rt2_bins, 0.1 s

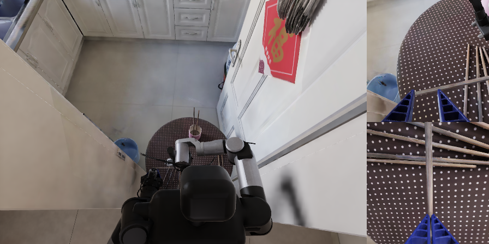R 253 19 85, -12 -3 -99, 99 -6 -11, 4. L 236 212 132, 83 -7 -56, -19 -97 -16, 30. Camera 37 37 1314, 39 0 -92, -2 -100 -1

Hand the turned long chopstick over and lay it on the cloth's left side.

0 132 127 129 129 129 142 255 125 122 127 136 128 116 178
